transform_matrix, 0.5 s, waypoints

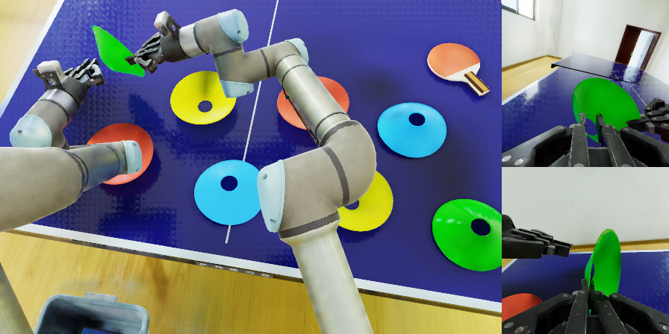R 759 366 185, 6 91 -40, 99 -10 -8, 3. L 723 460 205, 94 -11 -33, -5 -98 19, 18. Camera -3 24 1023, 47 3 -88, 1 -100 -3
right matrix: 0.114 0.992 0.060 0.759 0.394 -0.101 0.914 0.366 0.912 -0.081 -0.402 0.185; gripper: 0.003
left matrix: 0.344 -0.048 0.938 0.723 0.159 -0.981 -0.108 0.460 0.925 0.187 -0.330 0.205; gripper: 0.018

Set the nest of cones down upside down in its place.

right matrix: 0.408 0.913 -0.016 0.760 0.317 -0.125 0.940 0.351 0.856 -0.389 -0.340 0.215; gripper: 0.000
left matrix: 0.344 -0.048 0.938 0.723 0.160 -0.981 -0.109 0.460 0.925 0.187 -0.329 0.206
